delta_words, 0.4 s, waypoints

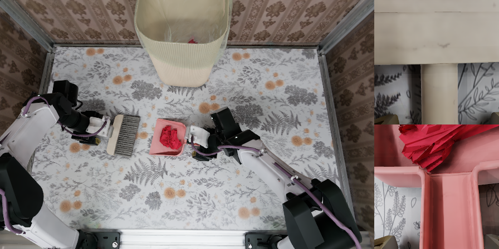R 32 734 112, -60 80 3, 18 10 98, 55. L -324 734 162, 25 96 -9, -14 -6 -99, 54. Camera 750, 0 97 25, 100 0 0

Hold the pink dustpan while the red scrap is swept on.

R right 19 up 71 away 8 tipaway 4 ccw 1 tipleft 1 open 1 L left 11 up 58 away 3 tipleft 1 open 1
